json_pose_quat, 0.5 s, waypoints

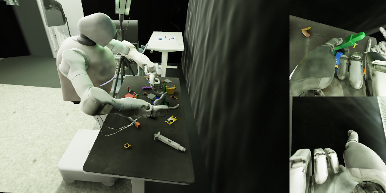R 571 -136 185, 55 83 11, -71 40 58, 95, tips -67 -41 197, -71 -154 195, -28 -80 96, -7 -84 89, 10 -90 78. L 538 64 137, 85 -40 -35, -48 -85 -20, 15, tips -40 82 191, -40 105 191, -26 77 97, -6 79 93, 13 85 83. Camera 473 -1095 816, -6 84 -53, 100 7 0
{"right": {"position": [0.571, -0.136, 0.185], "rotation": [0.518, -0.121, 0.657, 0.534], "gripper": 0.095, "thumb": [-0.067, -0.041, 0.197], "index": [-0.071, -0.154, 0.195], "middle": [-0.028, -0.080, 0.096], "ring": [-0.007, -0.084, 0.089], "little": [0.010, -0.090, 0.078]}, "left": {"position": [0.538, 0.064, 0.137], "rotation": [0.064, 0.777, -0.263, 0.567], "gripper": 0.015, "thumb": [-0.040, 0.082, 0.191], "index": [-0.040, 0.105, 0.191], "middle": [-0.026, 0.077, 0.097], "ring": [-0.006, 0.079, 0.093], "little": [0.013, 0.085, 0.083]}}

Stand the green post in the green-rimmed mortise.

{"left": {"position": [0.538, 0.064, 0.138], "rotation": [0.063, 0.777, -0.264, 0.567], "gripper": 0.034, "thumb": [-0.044, 0.075, 0.194], "index": [-0.042, 0.111, 0.194]}}
